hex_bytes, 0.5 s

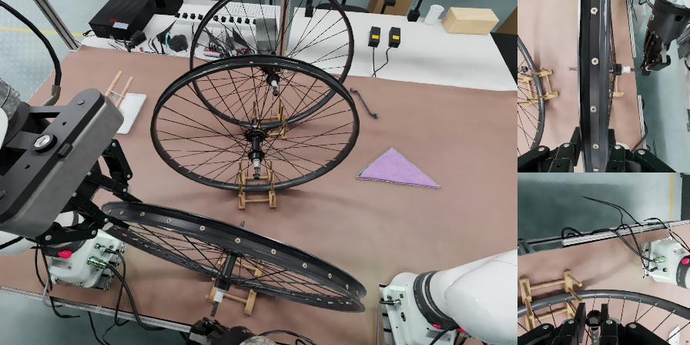R -93 549 -31, -49 83 26, -81 -55 21, 18. L -191 325 118, 22 97 -5, -27 1 -96, 30. Camera 839, 0 87 49, 100 0 0

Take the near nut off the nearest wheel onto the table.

8458027A8803806808FFF800800800800800800FF4
